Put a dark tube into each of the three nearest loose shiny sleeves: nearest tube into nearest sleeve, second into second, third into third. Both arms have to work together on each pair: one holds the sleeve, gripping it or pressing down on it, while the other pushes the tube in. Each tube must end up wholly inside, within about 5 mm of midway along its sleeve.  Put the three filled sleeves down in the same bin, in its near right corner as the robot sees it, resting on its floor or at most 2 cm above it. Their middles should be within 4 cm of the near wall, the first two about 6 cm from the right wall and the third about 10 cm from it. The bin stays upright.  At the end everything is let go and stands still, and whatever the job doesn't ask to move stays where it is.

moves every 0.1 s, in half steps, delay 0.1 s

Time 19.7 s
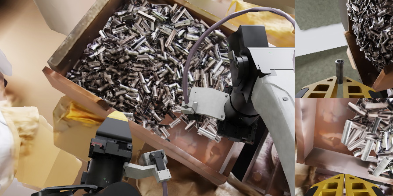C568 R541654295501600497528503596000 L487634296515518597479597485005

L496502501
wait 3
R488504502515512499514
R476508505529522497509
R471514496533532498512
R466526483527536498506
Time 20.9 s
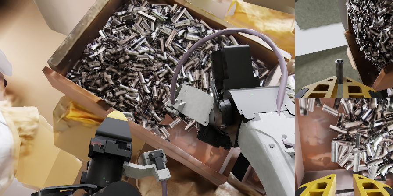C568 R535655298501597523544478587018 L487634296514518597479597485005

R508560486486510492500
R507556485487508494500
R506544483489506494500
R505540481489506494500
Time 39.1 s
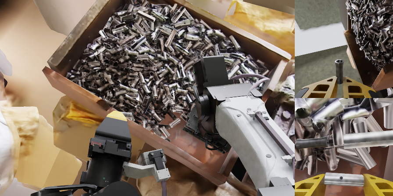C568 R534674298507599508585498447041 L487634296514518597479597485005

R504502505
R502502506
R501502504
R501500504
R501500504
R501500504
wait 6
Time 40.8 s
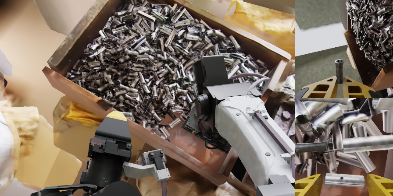C568 R535675298508599509585498447050 L487634296514518597479597485005

R499486498
R499474498
R499466498500490500500
R500456504503480501500
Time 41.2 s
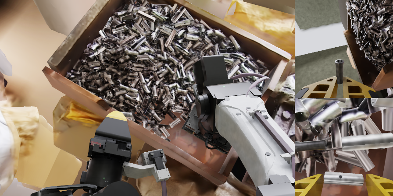C568 R535674298508599507585497447049 L487634296514518597479597485005

R501454508504454499491
R504450509506430498491
R505448509505404496490
R507446506505386496492
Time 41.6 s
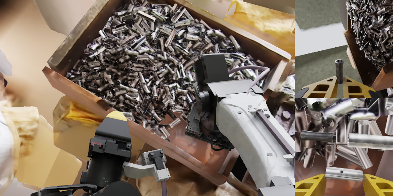C568 R535673297509599506595494468042 L487634296514518597479597485005

R506450504503374497487
R506454500500368496487
R505458496498366494482
R503458497500364496482
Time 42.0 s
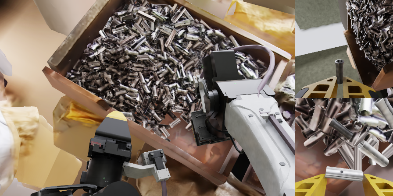C568 R537669297508599508596491527041 L487634296514518597479597485005

R502466499499384498478
R500474500500404500478
R498490501499438503477
R495502504500462504490
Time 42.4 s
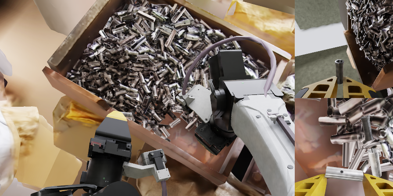C568 R539668296506600507568491573041 L487634296514518597479597485005

R494502502500482504490
R494500500498490505490
R494496502500496506490
R494492502502498506490
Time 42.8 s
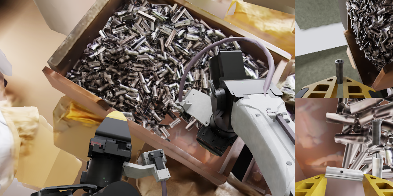C568 R539669296505600506559492580041 L487634296514518597479597485005

R495490504502500506490
R495490504502500506490
R495490504
R497492503
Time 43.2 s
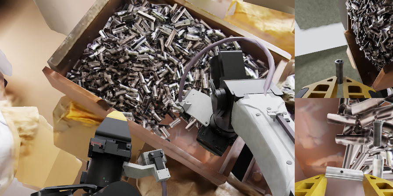C568 R539669296504600506559493581041 L487634296514518597479597485005

R497492503
R498492501
R501494502
R501494502
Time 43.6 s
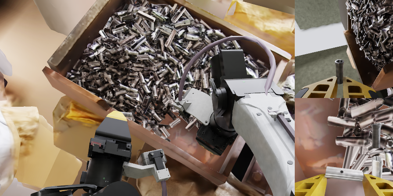C568 R538669297503600506559493581041 L487634296514518597479597485005

R501494502
R500494500
R501494502
R501494502
R501496502
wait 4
R496504500501500502490
R490506502500500506490
R487510501498500507490
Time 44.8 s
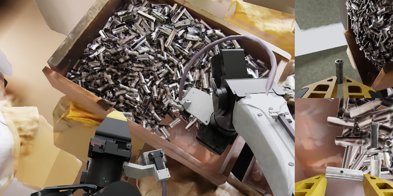C568 R538669297503600507559493581041 L487634296514518597479597485005

R485514499497500510490
R484518502497500510490
R485518501497498510490
R487522501497500508490
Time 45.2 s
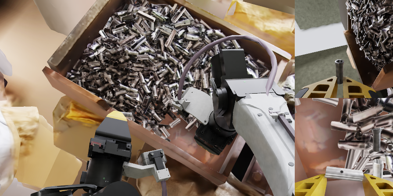C568 R536669297499600507559495581041 L487634296514518597479597485005

R491526499496500506490
R493530498493500505490
R496532495493500503490
R496534495492500501490
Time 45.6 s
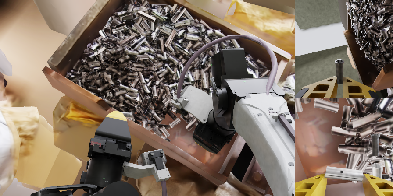C568 R535669298497600508559495581041 L487634296514518597479597485005

R498534494492500501490
R497534493490500502490
R497534493490500502490
R498534494492500501490
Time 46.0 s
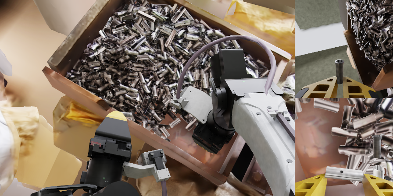C568 R535670298497600507559496581041 L487634296514518597479597485005

R498532494492500501490
R498530494492500501490
R498530494492500501490
R498528494492500501490
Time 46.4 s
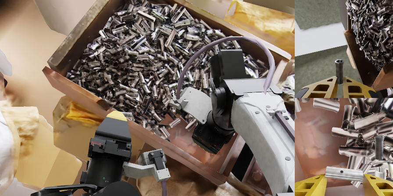C568 R535671298497600507559497581041 L487634296514518597479597485005

R498528494494500500490
R498526494494500500490
R498522494494500502490
R498514494
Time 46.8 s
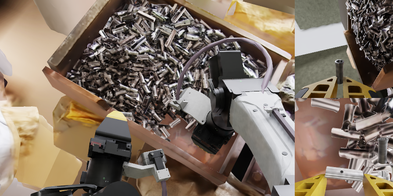C568 R535672298497600505559498581041 L487634296514518597479597485005

R498512494
R500500500500500500490
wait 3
R500500500500500500514
R500500500500500500509
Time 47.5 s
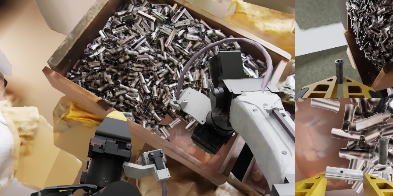C568 R535673298496600505559498581042 L487634296514518597479597485005

R500500500500500500506
R501496502
R501494502
R501494502
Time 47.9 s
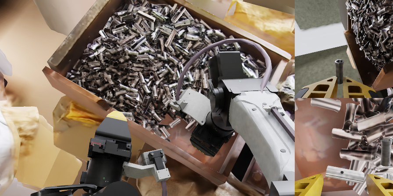C568 R535673297496600504559499581050 L487634296514518597479597485005

R501494502
R501480513506500500500
R499464526513500499500
R499456515509502501500
R500452500502504499500
R499452492499532503500
R497454499501560504500
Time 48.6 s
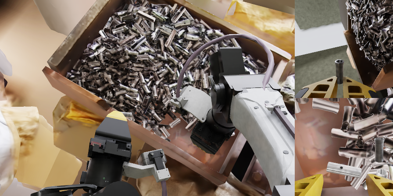C568 R535670298496600504560499580050 L487634296514518597479597485005

R494458502504594505500
R491460504505618507500
R490462502505632507495
R490464502503638507495
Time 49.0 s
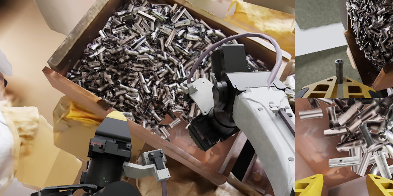C568 R535667297496600505588501548049 L487634296514518597479597485005

R489468500503640507489
R487472499502642506491
R487476499502638506486
R489480498502634506490
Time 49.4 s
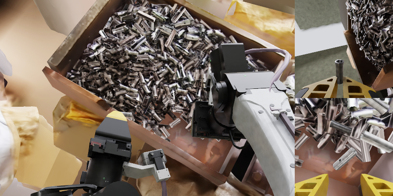C568 R534665297496600506598505483034 L487634296514518597479597485005

R490490497499610503490
R494498496498588501494
R497510497497556497494
R498522494492532495500
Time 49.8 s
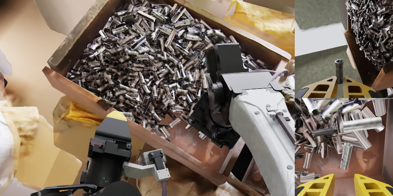C568 R533665297496600506576507436021 L487634296514518597479597485005

R498522494493516494500
R499518496495508493500
R499506498498504494500
R499504498500502494500
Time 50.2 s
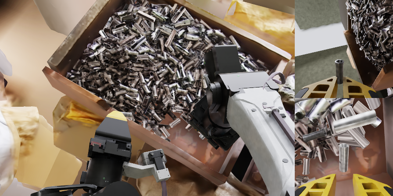C568 R532667297496600504570505428018 L487634296514518597479597485005

R499506498500500494500
R499506498500500494500
R500504496498500494500
R503504497
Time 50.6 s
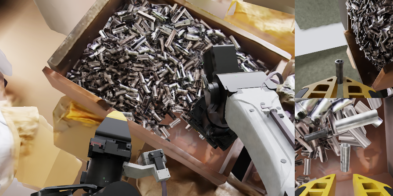C568 R532667297497600504569505428018 L487634296514518597479597485005

R503504497
R501504497
hold
hold
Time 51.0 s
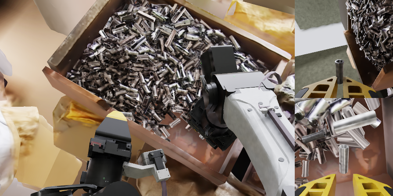C568 R532668297499600504569503428018 L487634296514518597479597485005

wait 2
R497506499
R498512501
R496516500496500501500
R497516499
R498516501
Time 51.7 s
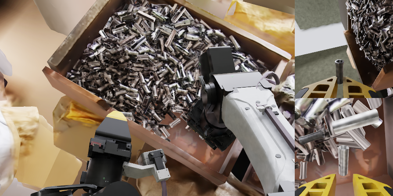C568 R532670296499600502569502428018 L487634296514518597479597485005

R497514503498500501500
R496516501
R496516501
R497514503499500503500
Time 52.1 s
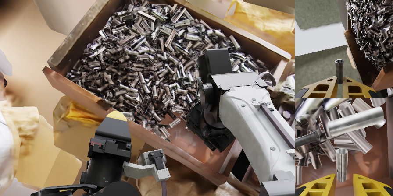C568 R532672296499600500569500428018 L487634296514518597479597485005

R499512503
R499512503
R500508504
R500508504501500502500
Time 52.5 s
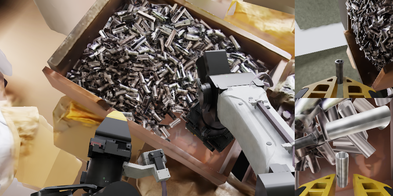C568 R532674296499600499569499428018 L487634296514518597479597485005

R499508503
R499510503
R499508503
R499510503
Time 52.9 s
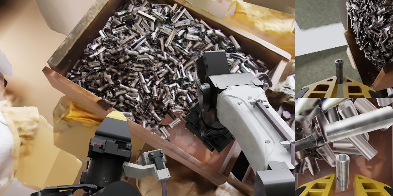C568 R532675296500600498569499428018 L487634296514518597479597485005

R500500500500500500500
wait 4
R500502500500500500481
R500502500500500500481
R500502500500500500487
R500502500500500500487
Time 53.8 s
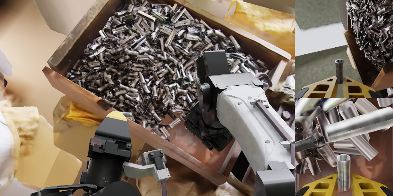C568 R532675296500600498569499428013 L487634296514518597479597485005

R500502500500500500487
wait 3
R499486513504500500490
R499472524511500500490
R498454516507484502490
R500438504503468503490
R503430503502444506490
R505424509508428510490
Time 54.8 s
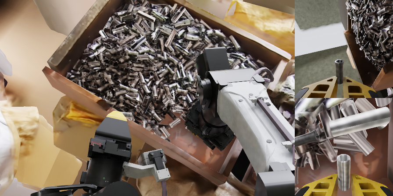C568 R532672295500600495575497433013 L487634296514518597479597485005

R509422518514406514490
R512424521513392517490
R519428521513384518490
R517432521514378520490
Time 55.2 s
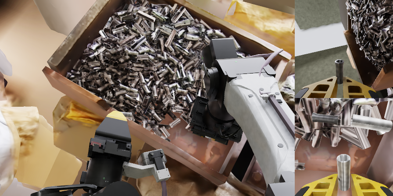C568 R534665295499600492596499471013 L487634296514518597479597485005

R517434517512374521490
R515434518512372521490
R515438518513372523490
R515444516510372522490
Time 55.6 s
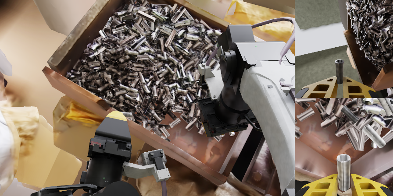C568 R537657296495599490595507530013 L487634296514518597479597485005

R516450513510374522490
R516456513509374522490
R517460511506374521490 L540506500
R518460513506372521490 L581512499501498497496
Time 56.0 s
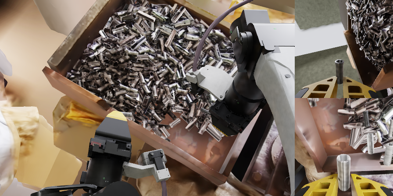C568 R540650296494599487560514579013 L487635296514518597478596485005

R508464510507386519490 L614512501
R501468508507400519490 L623508498503496492495
R484476502505432513490 L613504498505496490495
R466484500504458509490 L601504496503496490496
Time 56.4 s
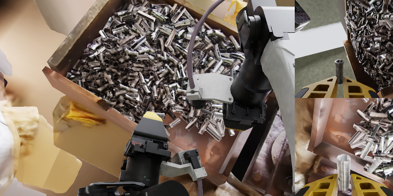C568 R541645297494599484511516598013 L504638297513519597477596485005

R470490499503476507490 L580504495503496492495
R478490500502486506490 L566504494502498493496
R492490501502494506490 L540504493
R496490500502496506490 L523502493
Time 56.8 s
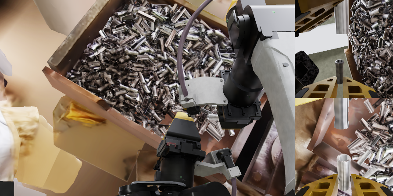C568 R538645297495599484498516599013 L517639298513518598479597485005

R496490500502496506490 L512500493
R496490500502496506490 L510502494
R496490500502498506490 L510502494
R494490502 L510502494
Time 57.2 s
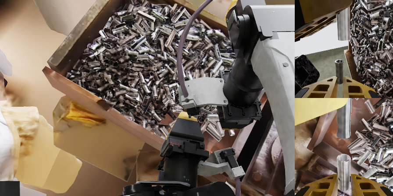C568 R538645297494599484497516599013 L518639298512517598480597485005

R496490501 L509502495
R497492503 L505500496
R498494501
R498494501
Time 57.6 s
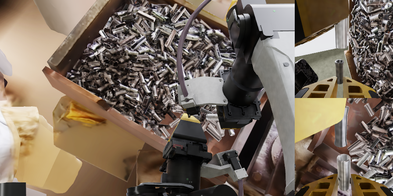C568 R537644297493598484496516599013 L519639297512517598481597486005

R500496500
R500496500
R502496499
R500496500
R500496500
R500496500
R502496499
R502496499
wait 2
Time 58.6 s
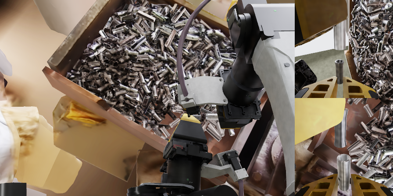C568 R537644297492599485496515599013 L519639297512517598481597486005

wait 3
L504502500
L508504503
L510504503
L510502503
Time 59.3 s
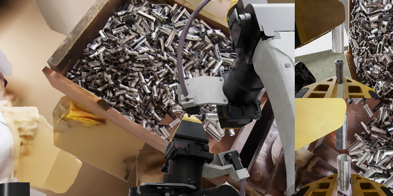C568 R537644297492599485496515599013 L520640297512517598480597486005

L507500502
L504500500
hold
hold
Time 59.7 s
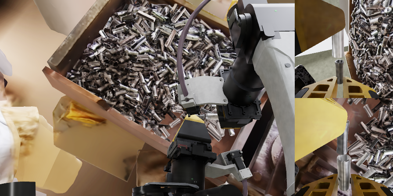C568 R537644297492599485496515599013 L521640297512517598481597486005

hold
R500502500500496500490 L501500502499498498495
R498502501500494500490
R493502498500492500490
R487502501500492500490
R489502500500494500490
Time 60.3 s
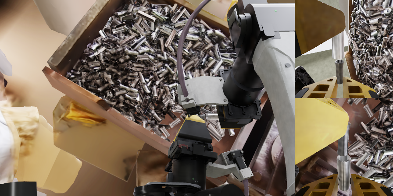C568 R537644297492599485495515599013 L521640297512517598481597485005

R489502500 L504500500
R493502498 L509502501
R494500500 L509502501
R494502500 L511502500
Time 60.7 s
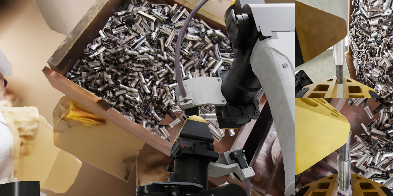C568 R536644297492599485494515599013 L522640297512517598482597485005

R494502500 L513502499
R496502500 L517502500
L512502498
L506500498
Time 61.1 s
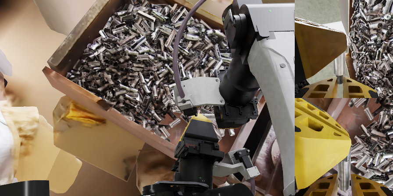C568 R535644297492599485493515599013 L524640297512517598482597485005

hold
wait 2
L500500500502500499519
L500500500502500499519
L486498497495506493514
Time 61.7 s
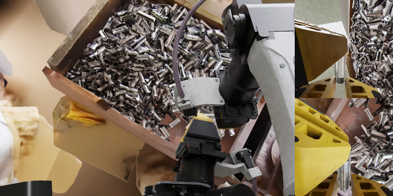C568 R535644297493599485492515599013 L525640297511517598483597485016

L472498494489512487500
L467504491470532454500
L471502492450548420500
L490510491434562401500
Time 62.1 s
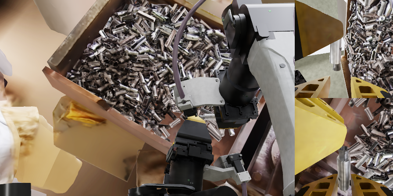C568 R535644297493599485492515599013 L520641296521522595493598479023

L508526486426570396500
L526534477440562422500
L533534468455550451500
L529520470472536472500
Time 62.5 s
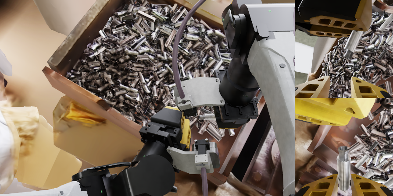C568 R535644297493599485492515599013 L519642298556527579530582451023

L514516480482522487500
L499520487488512496500
L493520494492508501500
L490520497494506502500
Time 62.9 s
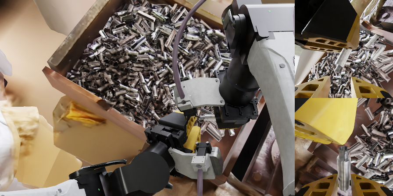C568 R535644297493599485492515599013 L523642295566527570532575442023

L489518498494504502500
L490514497
L495506498
hold
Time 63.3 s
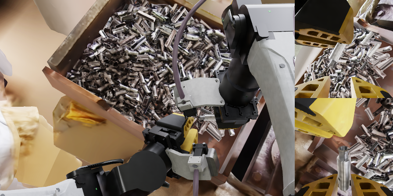C568 R535644297493599485492515599013 L522644294567530568530573439024

L498496501
L499496503
L499496503
L498496501
L500496500
L500496500
L500494500
L500494500
L500494500
L500494500
L500496500
hold
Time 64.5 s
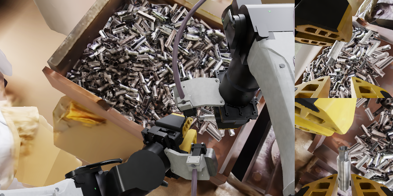C568 R535644297493599485492515599013 L522645294567530568530573439024

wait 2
R496500500500498500490 L502494499502500499500
R494500500 L503492501503500497500
R487500499500496500490 L503492501
R485500499500494500490
R489500500
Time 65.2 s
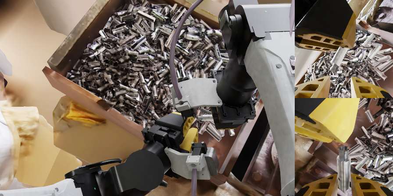C568 R534644297493599484490515598013 L522643294568528568531573439024

R496500500
R437500488500478500490
R373500476500458500490
R438498489500480500490
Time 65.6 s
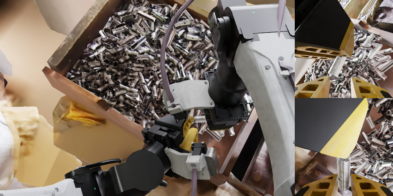C568 R530644297497599485485514598013 L521644295566528569532573440024

R514496497495510510490 L514494497
R528494494493522522490 L521488494499510496500
R531496497494520517490 L521488494499508496500
R537496503497516510490 L515492499
